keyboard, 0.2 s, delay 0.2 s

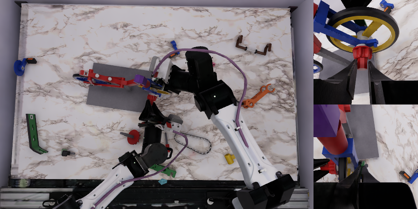R 13 695 142, -80 55 24, 26 -5 96, 5. L -10 737 64, 13 18 97, 85 49 -21, 15. Camera 853, 1 100 8, 100 -1 0

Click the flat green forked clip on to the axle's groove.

R> a1 r17 w4 i3 j2 x5 L> x15
